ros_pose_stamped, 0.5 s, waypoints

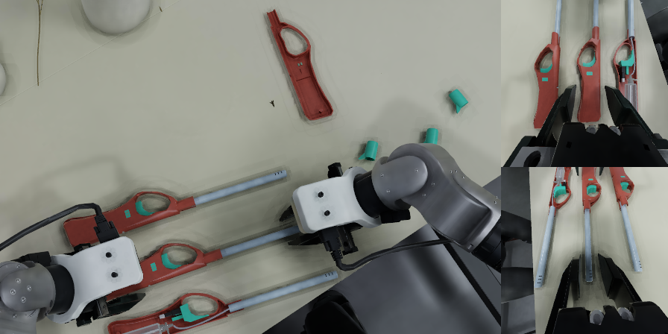R 226 -114 10, 19 73 -65, 97 -25 0, 23. L 278 66 22, -13 -56 -81, -97 24 -1, 43. Camera 157 -11 827, 19 -12 -97, -54 -84 0
right_pose: {position: {x: 0.2259, y: -0.1139, z: 0.0098}, orientation: {x: -0.718, y: -0.556, z: -0.332, w: 0.254}}
right_gripper: {position: 0.0229}
left_pose: {position: {x: 0.2782, y: 0.0663, z: 0.0218}, orientation: {x: 0.586, y: -0.751, z: 0.190, w: 0.238}}
left_gripper: {position: 0.0428}

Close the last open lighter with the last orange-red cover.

right_pose: {position: {x: 0.2217, y: -0.1285, z: 0.0412}, orientation: {x: -0.729, y: -0.506, z: -0.376, w: 0.267}}
right_gripper: {position: 0.0481}
left_pose: {position: {x: 0.2767, y: 0.0674, z: 0.0629}, orientation: {x: 0.592, y: -0.721, z: 0.227, w: 0.281}}
left_gripper: {position: 0.0436}
